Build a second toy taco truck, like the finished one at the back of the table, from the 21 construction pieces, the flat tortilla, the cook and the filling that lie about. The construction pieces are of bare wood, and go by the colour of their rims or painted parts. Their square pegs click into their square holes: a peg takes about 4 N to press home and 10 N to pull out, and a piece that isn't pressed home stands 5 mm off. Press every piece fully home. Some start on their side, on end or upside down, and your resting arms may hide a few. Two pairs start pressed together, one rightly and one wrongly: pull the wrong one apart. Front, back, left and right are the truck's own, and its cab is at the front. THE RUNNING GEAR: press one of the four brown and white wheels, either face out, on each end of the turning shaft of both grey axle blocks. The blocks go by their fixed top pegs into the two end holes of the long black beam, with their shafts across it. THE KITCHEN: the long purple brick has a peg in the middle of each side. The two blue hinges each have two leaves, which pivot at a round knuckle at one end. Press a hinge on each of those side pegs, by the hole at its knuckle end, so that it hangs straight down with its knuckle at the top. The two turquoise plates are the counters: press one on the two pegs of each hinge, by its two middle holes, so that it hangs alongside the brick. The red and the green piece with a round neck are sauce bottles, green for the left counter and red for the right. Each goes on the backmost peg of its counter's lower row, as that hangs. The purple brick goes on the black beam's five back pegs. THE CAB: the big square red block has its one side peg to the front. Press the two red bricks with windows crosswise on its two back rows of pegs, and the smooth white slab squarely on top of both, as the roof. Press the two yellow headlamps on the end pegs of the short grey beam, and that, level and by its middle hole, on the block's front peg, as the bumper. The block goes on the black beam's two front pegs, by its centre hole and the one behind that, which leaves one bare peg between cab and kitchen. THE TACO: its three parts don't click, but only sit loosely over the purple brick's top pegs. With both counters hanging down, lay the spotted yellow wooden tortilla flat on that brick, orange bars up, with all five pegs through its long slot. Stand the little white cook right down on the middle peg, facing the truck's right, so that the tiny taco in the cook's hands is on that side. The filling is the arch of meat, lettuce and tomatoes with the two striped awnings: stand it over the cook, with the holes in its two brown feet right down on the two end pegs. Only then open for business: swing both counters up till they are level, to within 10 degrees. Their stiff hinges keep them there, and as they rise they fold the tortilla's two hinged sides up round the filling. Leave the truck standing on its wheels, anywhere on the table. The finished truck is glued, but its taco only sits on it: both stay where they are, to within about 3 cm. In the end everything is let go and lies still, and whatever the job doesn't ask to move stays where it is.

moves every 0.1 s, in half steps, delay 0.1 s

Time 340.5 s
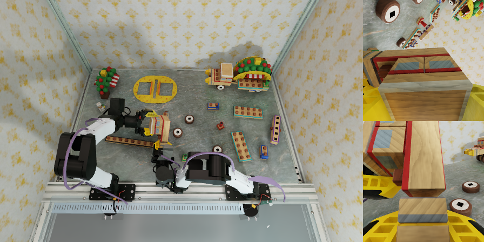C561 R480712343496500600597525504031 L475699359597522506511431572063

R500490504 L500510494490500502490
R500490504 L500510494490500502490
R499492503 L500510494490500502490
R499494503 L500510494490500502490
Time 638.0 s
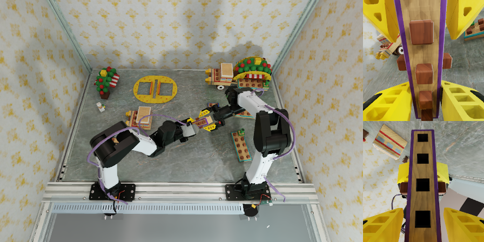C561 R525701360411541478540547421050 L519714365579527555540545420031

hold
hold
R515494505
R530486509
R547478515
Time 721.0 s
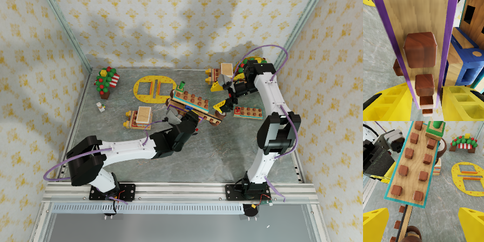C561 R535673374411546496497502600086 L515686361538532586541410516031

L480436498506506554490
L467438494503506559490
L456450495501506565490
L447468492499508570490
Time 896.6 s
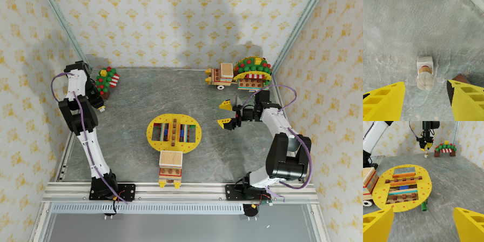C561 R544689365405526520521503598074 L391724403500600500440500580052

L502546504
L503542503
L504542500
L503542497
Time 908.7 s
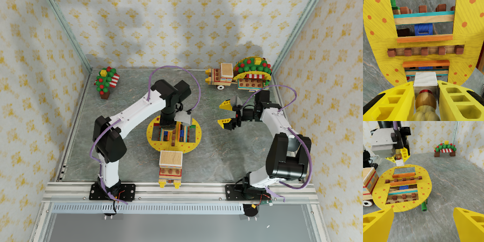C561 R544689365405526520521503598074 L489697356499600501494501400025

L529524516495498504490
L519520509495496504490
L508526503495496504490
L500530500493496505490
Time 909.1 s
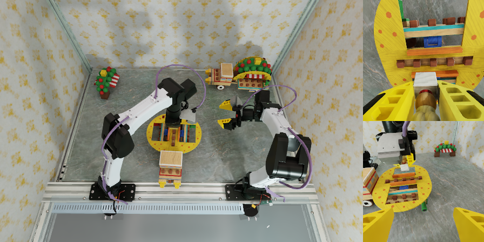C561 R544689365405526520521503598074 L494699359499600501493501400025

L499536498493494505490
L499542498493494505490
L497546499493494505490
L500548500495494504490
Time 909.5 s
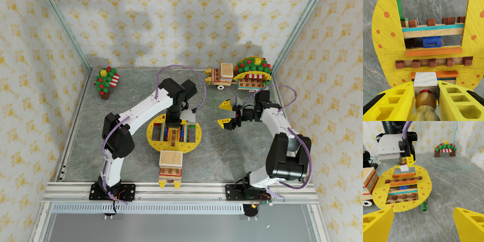C561 R544689365405526520521503598074 L494700358498600500493500400025

L504542505
L507536506
L507530506
L507528506
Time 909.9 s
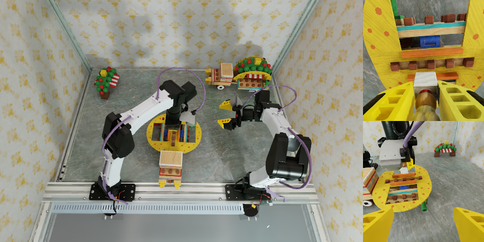C561 R544689365405526520521503598074 L493703358497600499493498400025

L504528505
L504526505
L503524503
L504516505
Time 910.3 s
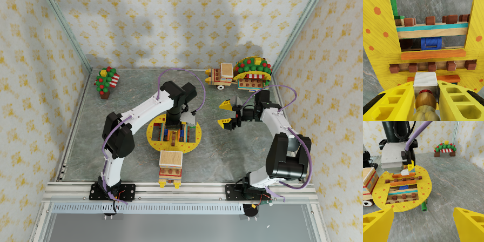C561 R544689365405526520521503598074 L494704358497600498494498400025

L503510503
hold
hold
hold
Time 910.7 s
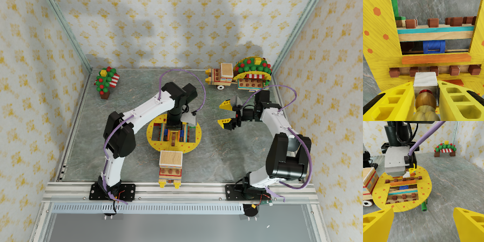C561 R544689365405526520521503598074 L494706359496600498496498400025

hold
L496500491
L496502486501502502490
L496502480
L500494480
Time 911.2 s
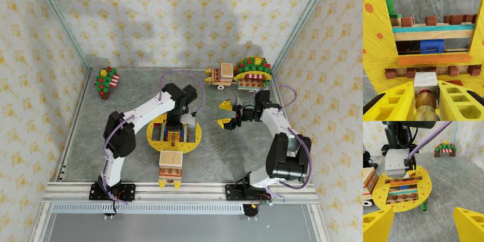C561 R544689365405526520521503598074 L493708357495600497496496400025

L500488485507502497490
L501484493508502494490
L501480497510500493490
L502478499508500494490
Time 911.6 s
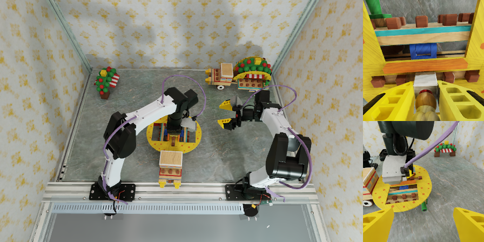C561 R544689365405526520521503598074 L493711355493600496495496400025

L502478499507500495490
L502478499507500495490
L502478499507502495490
L502478499507502495490
L502478499506502493490
L502478499506502493490
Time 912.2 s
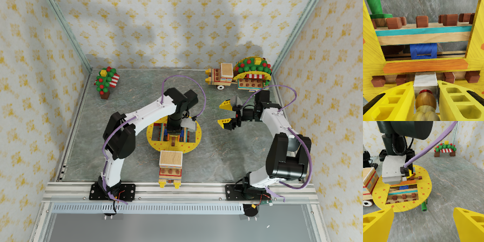C561 R544689365405526520521503598074 L493711355493600497495497400025

L500480500505500496490
L500484500
L500494500
hold
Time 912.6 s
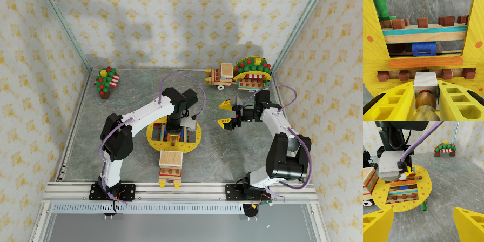C561 R544689365405526520521503598074 L494709355496600499495499400025

hold
L498506501499500503490
L498512501497500503490
L500518500495500504490
L499522498493500505490
L499522498493500505490
L499520498493500505490
L499526498494500507490
L499532498492500508490
L499532498492500508490
L499532498492500508490
L499532498492500508490
L499532498492500508490
L499526498494500507490
L499512498
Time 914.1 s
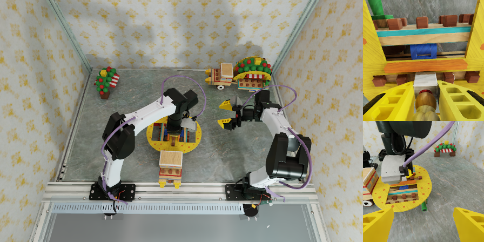C561 R544689365405526520521503598074 L494711355493600498495498400025

L499510498
L499510498
L499510498
L499510498
L499510498
L499508498
L499510498
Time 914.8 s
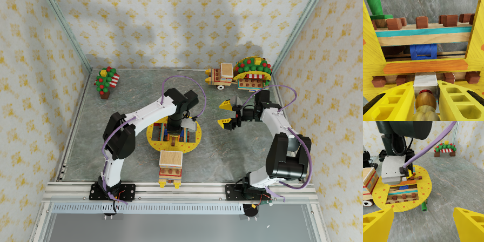C561 R544689365405526520521503598074 L494711355493600498495497400025

L499508498
L500508500
L499508498
L499504498
L499500498500500500490
L499500498500500500514
L499500498500500500512
L499500498500500500510
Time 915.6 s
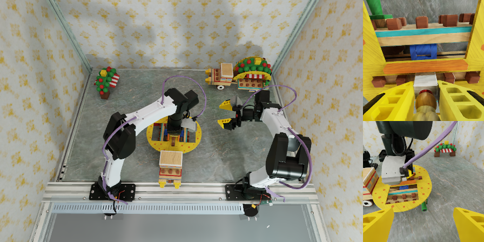C561 R544689365405526520521503598074 L494712355492600497495497400031

L500492500
L498486501
L500488500
L500488500
L500488500
L498488501
L498488501
L498488501
L500488500
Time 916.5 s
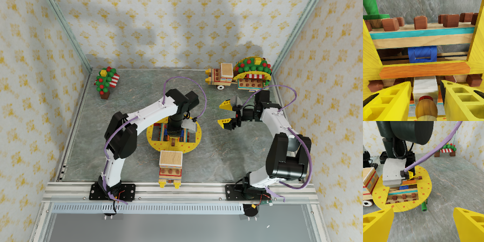C561 R544689365405526520521503598074 L494713355491600497494496400037

L500492500
hold
hold
hold
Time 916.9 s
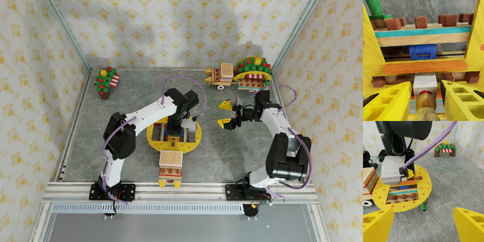C561 R544689365405526520521503598074 L494711355492600498494497400037

hold
L500486500
L500472500
L502456499
L502446499
L511436495498500486500
L517432489495500474500
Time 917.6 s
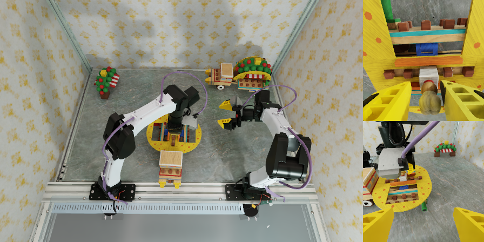C561 R544689365405526520521503598074 L495705356495600500495500400037

L522428495496498460500
L528420505499496451500
L520442542501486452513
L514468574505478456513
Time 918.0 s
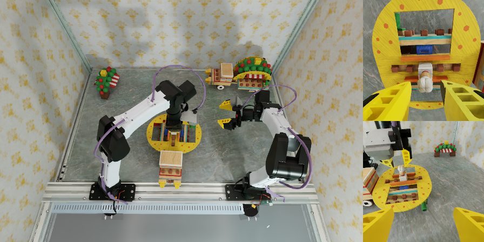C561 R544689365405526520521503598074 L496696355509600500497500400039

L513492577505478465508
L509502583506476469500
L505508585505474470500
L503506584505476472500
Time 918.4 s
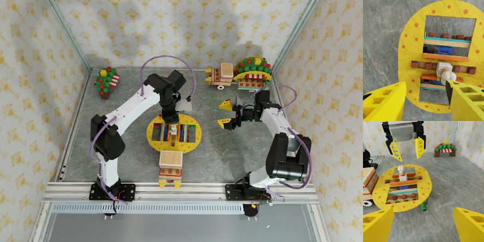C561 R544689365405526520521503598074 L494694365522597505510503401050

L494508589507474471500
L491512593508472473500
L490514589508474473500
L485510593510472472500
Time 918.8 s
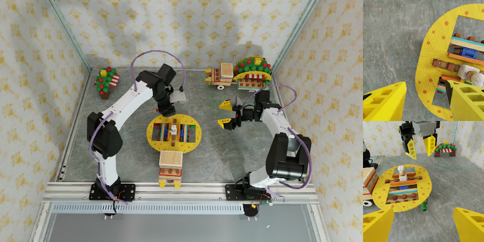C561 R544689365405526520521503598074 L489695376530595512525504403050

L480514595511472474500
L476514597511472474500
L470512599511472474500
L468516598511472476500
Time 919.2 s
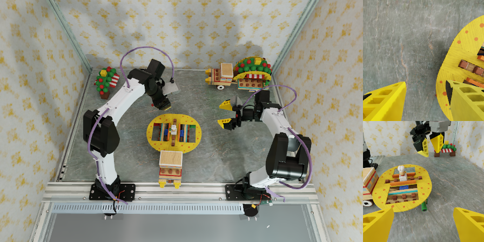C561 R544689365405526520521503598074 L483696388535591521541506409050

L463520598511474476500
L480524576509482479500
L475526574509482479500
L469528576509482479500
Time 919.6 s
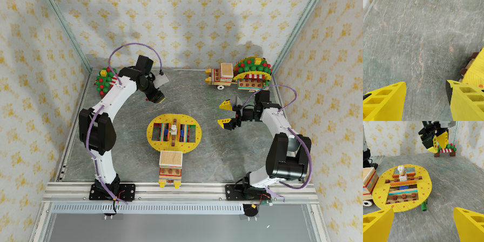C561 R544689365405526520521503598074 L475696398537587531554507416050

L456528586509478479500
L467524575508482483500
L463524572510482483500
L461524571510482483500
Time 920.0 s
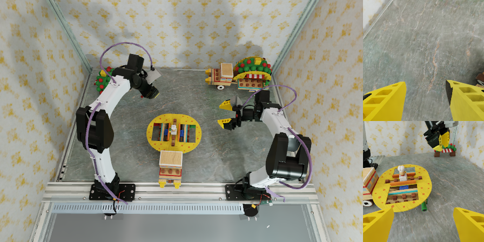C561 R544689365405526520521503598074 L467698406538584538564506423050

L446526577511478480500
L455522569510484483500
L455524567512484482500
L452524566512484482500
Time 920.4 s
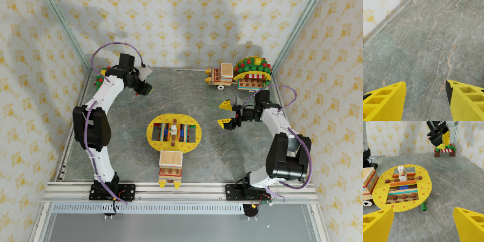C561 R544689365405526520521503598074 L458698412537581546573505432050

L439526571514480481500
L450522562513484484500
L447522559513486486500
L446520558515486485500
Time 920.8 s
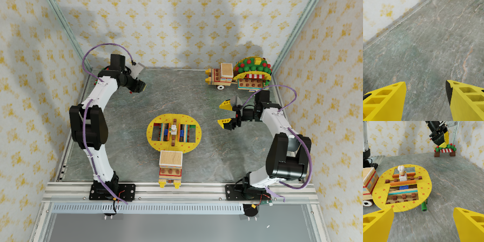C561 R544689365405526520521503598074 L448700418536577553580504440050

L431522564515482485500
L444522556513486486500
L440522554513486486500
L439520550516486487500
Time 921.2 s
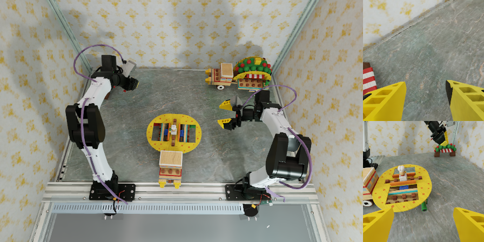C561 R544689365405526520521503598074 L438701423533573559586503449050

L424520552518484486500
L440520547514488487500
L436518544517488489500
L434516543517488489500
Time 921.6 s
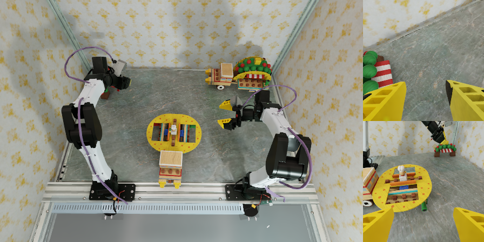C561 R544689365405526520521503598074 L427701426529570566591502458050

L420516542519484488500
L434514539518488490500
L432516535518488490500
L432516533518488490500
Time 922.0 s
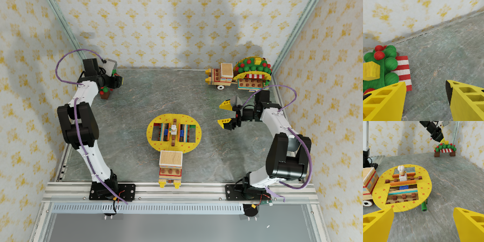C561 R544689365405526520521503598074 L416702428525565571594501467050

L414516534519486490500
L430518530516488491500
L433516526517490493500
L445514523517492493500
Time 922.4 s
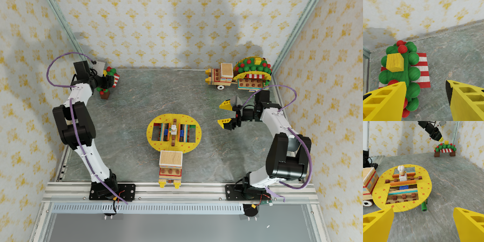C561 R544689365405526520521503598074 L405702429520561576597499476050

L445514523517494493500
L442514522517492493500
L450516521516494496500
L461516521514496496500
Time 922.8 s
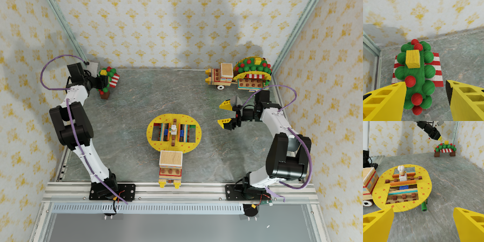C561 R544689365405526520521503598074 L397702429516558580598498482050

L473514522512500497500
L481518527512502497500
L487522531510504498500
L491524536510504498500
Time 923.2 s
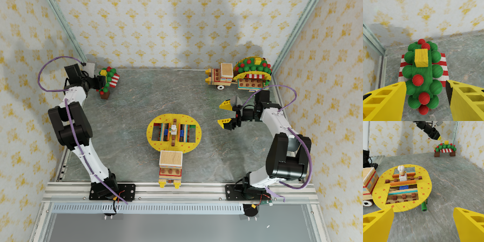C561 R544689365405526520521503598074 L395703430514556581599498484050

L492520538510504498500
L494512542511504500500
L495500539513504501500
L495490539515504500500
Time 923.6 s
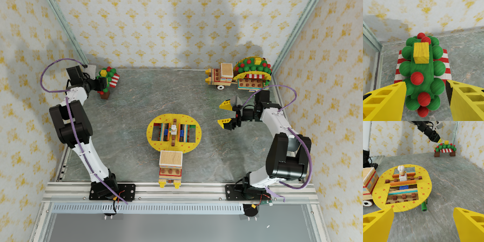C561 R544689365405526520521503598074 L394707430515558580599496485050

L493488535515504500500
L492490534515504500500
L494492533514504503500
L494492533513504501500
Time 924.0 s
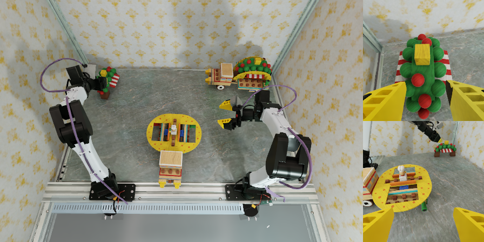C561 R544689365405526520521503598074 L394707431515558580599496485050

L496492528512504502500
L497490519512504502500
L500488511507502501500
L500490506
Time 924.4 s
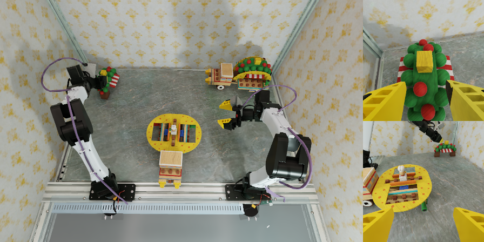C561 R544689365405526520521503598074 L394707435516554583599497483050

hold
hold
L499504498
L499506498
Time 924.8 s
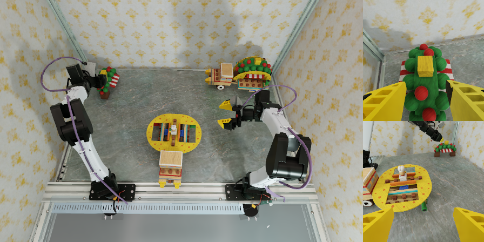C561 R544689365405526520521503598074 L394706435516553583598497483050

L499506498
L501506497
L499504498
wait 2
L499504498
L503512516
L505518533
L506520539
L507520532
L511514526
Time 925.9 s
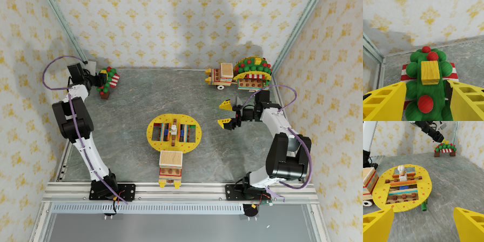C561 R544689365405526520521503598074 L393708440517552584598497482050

L507512521
L505512517
L502516514
L501516513496496500500
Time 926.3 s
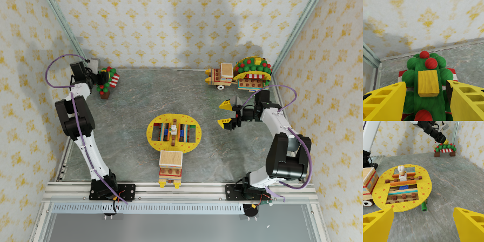C561 R544689365405526520521503598074 L394709444518551584598497481050

L501516513496496502500
L503516512496496502500
L503514507496496502500
L502510504496496502500
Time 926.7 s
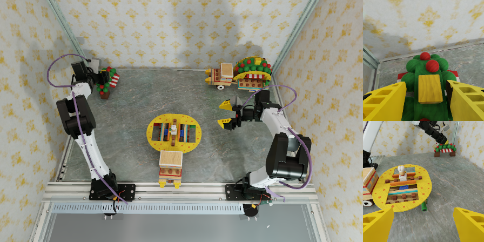C561 R544689365405526520521503598074 L395711446518552584598497481050

L501506502496494502500
L498504501496494502500
L498504501496494502500
L501504502
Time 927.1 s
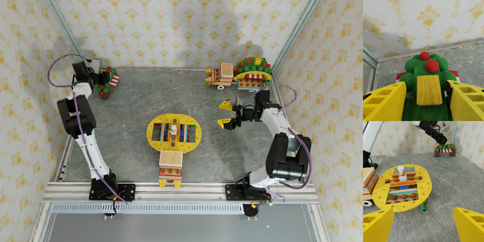C561 R544689365405526520521503598074 L395712446517552584598497481050

L500504500
L499506498
L498506496
L499504498
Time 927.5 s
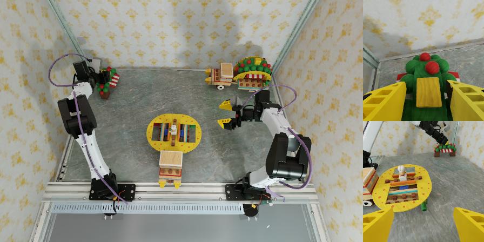C561 R544689365405526520521503598074 L395711447515552584599498483050

L499504498
hold
L500502500499502498460
L500500500500502500460
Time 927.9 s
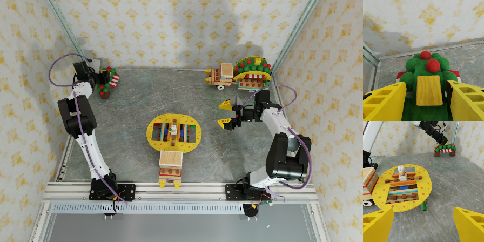C561 R544689365405526520521503598074 L395712446515553583599498484040

L500500500502502499469
L500502500502500499477
L500500500502500499477
L500500500502500499477
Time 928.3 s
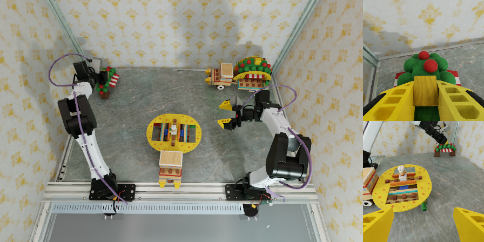C561 R544689365405526520521503598074 L395712446515553583599497483024

L500500500
hold
L500500500
hold
R479516491500488496500 L500478500
R461534484500476489500 L500456500
R444550480500466485500 L500434500
R438556476500462480500 L500412500
R448550474503466481500 L506386498
